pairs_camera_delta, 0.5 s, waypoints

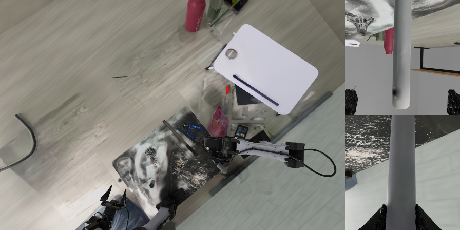R 254 269 916, -1 75 66, 100 4 -3, 25. L -294 404 895, 22 -83 51, -97 -24 3, 78. Camera 1330, 0 -7 -100

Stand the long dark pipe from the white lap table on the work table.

R: position x=+3 y=+4 z=+14 rotation rx=-2.6 ry=-0.4 rz=+0.1 grip=-25 | L: position x=+0 y=+1 z=+1 rotation rx=+0.1 ry=+0.1 rz=-0.3
